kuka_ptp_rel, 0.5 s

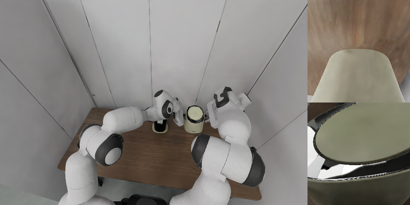R joints 2 6 -33 -113 38 97 -83, 503 -413 245, 7 62 -78, 99 -11 0, 31. L joints -11 26 -33 -98 -31 139 -60, 517 -264 236, -7 -65 -76, 100 -8 -3, 29. Camera -74 -61 1019, 69 1 -73, 0 -100 -1

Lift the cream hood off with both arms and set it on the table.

R: PTP_REL {A1 -0.45, A2 4.47, A3 0.61, A4 -2.93, A5 3.20, A6 4.70, A7 -5.05}
R: GRIP(30.4)
L: PTP_REL {A1 -0.37, A2 4.56, A3 -0.20, A4 -1.74, A5 -0.51, A6 5.20, A7 3.66}
L: GRIP(29.8)
